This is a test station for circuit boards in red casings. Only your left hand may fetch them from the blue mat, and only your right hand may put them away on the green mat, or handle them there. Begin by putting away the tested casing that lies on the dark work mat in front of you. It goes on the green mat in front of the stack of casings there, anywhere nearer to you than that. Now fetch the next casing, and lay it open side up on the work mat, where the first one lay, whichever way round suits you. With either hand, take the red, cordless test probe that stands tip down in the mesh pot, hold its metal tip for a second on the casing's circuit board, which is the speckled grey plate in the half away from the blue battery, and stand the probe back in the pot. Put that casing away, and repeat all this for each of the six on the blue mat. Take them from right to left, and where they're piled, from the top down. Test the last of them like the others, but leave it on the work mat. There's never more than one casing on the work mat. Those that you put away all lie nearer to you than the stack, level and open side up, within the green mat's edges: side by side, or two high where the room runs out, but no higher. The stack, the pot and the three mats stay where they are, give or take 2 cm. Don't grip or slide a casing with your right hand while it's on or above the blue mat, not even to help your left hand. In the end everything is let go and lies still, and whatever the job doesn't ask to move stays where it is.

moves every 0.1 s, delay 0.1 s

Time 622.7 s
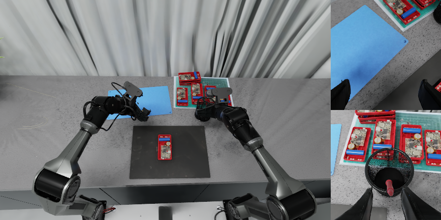C556 R553666367492571569599501511031 L478668367544572553578498438080

R501525505490498499500 L502503504
R500521504495499500500 L501503504
R499516503 L502503504
R499510500499500501470 L502503504
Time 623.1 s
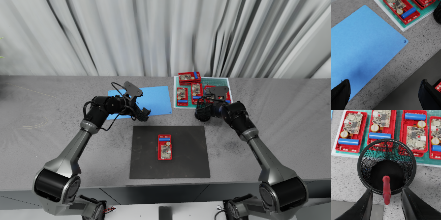C556 R554673370492578562599500513031 L478668367544572553578498438080

R499507498499500501470 L502503504
R500504497498500501485 L502503504
R500504496498500500493 L502503504
R500503496498500500493 L501502503
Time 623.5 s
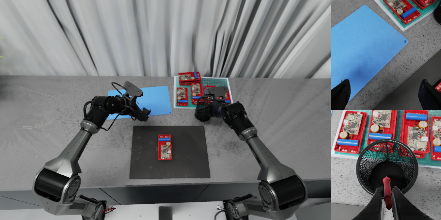C556 R554674370491578562599500513009 L478669367544572553578498438080

R500504495498500500493 L501501503
R500488494 L502501503
R500473492 L502501503
R501451488501500501493 L502501503
